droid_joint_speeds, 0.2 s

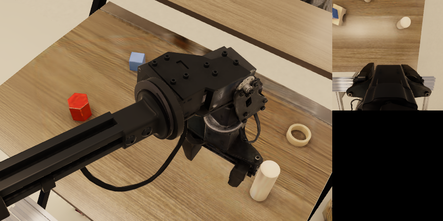R joints -18 -18 24 1 81 -19, 221 -71 202, 2 -2 -100, -1 -100 2, 51. Camera 16 -145 599, 48 34 -81, 58 -81 0

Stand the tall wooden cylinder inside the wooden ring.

[-0.07, 0.58, -0.35, 0.01, -0.23, -0.07, 0.00]
